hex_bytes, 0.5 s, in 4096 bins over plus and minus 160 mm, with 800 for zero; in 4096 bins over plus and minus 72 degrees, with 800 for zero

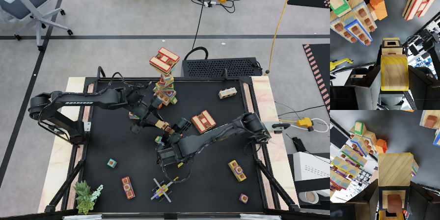R 10 858 298, -34 55 76, -63 47 -62, 31. L -30 818 308, 75 59 -31, 62 -48 62, 31. Camera 1010, 0 91 41, 100 0 0

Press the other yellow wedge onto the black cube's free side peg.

800800800800800800FFF811807861800800800FFF
